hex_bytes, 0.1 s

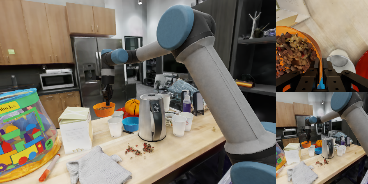R -186 253 762, -4 98 -20, 15 21 97, 4. Camera 418, -1 25 97, 100 4 0

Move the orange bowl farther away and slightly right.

8C48B57E47F37D771BFFB
